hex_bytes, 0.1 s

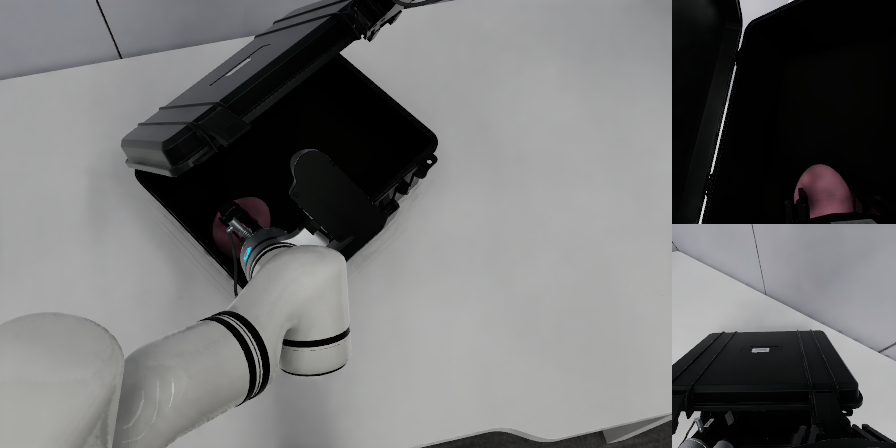R 39 525 440, -22 95 23, 71 0 70, 22. L -96 772 348, -24 78 58, 70 55 -45, 46. Camera 824, 0 91 41, 100 0 0

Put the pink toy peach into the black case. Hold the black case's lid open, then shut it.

800800800800800800D18800800800800800800000
